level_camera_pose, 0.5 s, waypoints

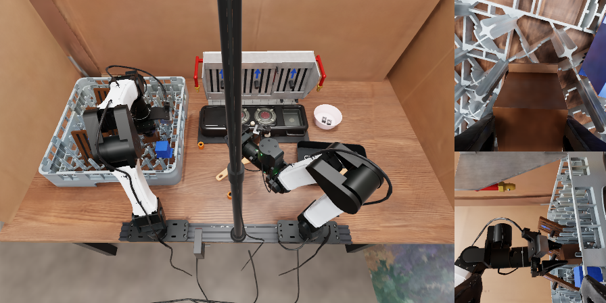R -4 674 484, -72 1 70, 1 100 -1, 65. L -304 761 559, 0 100 5, 25 5 -97, 44. Camera 880, 0 86 52, 100 1 0
R499668371428501570501600499065 L424690390500600505525505403044

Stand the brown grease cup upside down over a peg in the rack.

R499668371428501570501600499066 L424694388500600500524500403029
